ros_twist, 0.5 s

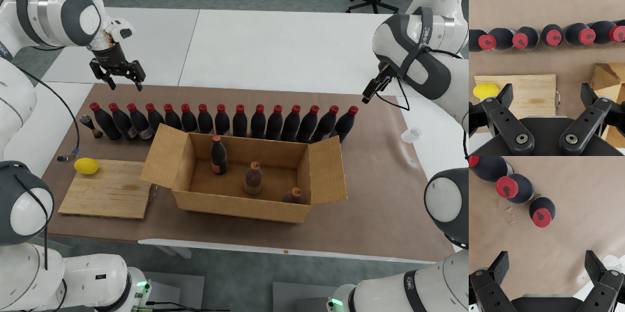R 627 -433 280, 2 -1 -100, 68 -74 2, 88. L 556 399 333, -1 1 -100, -2 -100 -1, 87. Camera -7 -3 871, 52 5 -85, 7 -100 -1

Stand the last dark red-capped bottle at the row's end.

right_twist: {linear: {x: -0.048, y: -0.067, z: 0.068}, angular: {x: 0.00, y: 0.00, z: 0.00}}
right_gripper: {position: 0.088}
left_twist: {linear: {x: 0.000, y: 0.000, z: 0.000}, angular: {x: 0.00, y: 0.00, z: 0.00}}
left_gripper: {position: 0.088}
